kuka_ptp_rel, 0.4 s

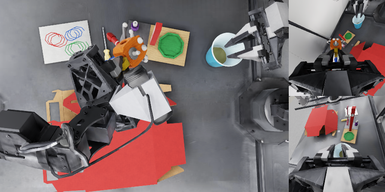R joints -87 -23 53 53 80 -109, 157 -284 168, -21 78 -59, 98 13 -17, 23. L joints -7 11 -26 43 88 -26, 90 -4 353, 65 -28 -70, -73 -50 -48, 12. Camera 1 -9 867, 6 -7 -100, -2 -100 7

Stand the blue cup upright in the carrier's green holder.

R: PTP_REL {A1 -7.85, A2 -2.57, A3 7.41, A4 3.20, A5 2.47, A6 -15.70}
R: GRIP(23.9)
L: PTP_REL {A1 1.19, A2 0.10, A3 -0.31, A4 -0.76, A5 -0.94, A6 -0.95}
L: GRIP(0.0)
